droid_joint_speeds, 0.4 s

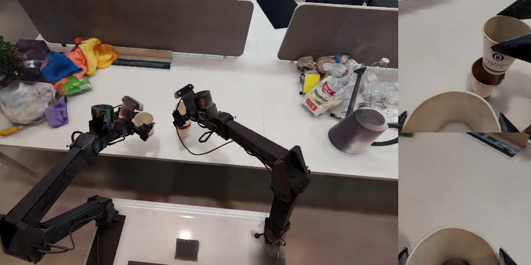R joints 42 103 82 -9 -1 -2, 400 68 198, 61 60 -53, 71 -71 1, 73. L joints -9 57 45 -19 19 13, 318 198 216, 73 -45 -51, -52 -85 1, 73. Camera -124 -31 871, 53 3 -85, 9 -100 2

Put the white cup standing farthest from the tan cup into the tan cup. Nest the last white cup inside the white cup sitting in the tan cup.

[0.03, 0.10, -0.07, 0.17, 0.02, 0.02, 0.19, 0.00, 0.00, 0.00, 0.00, 0.00, 0.00, 0.20]
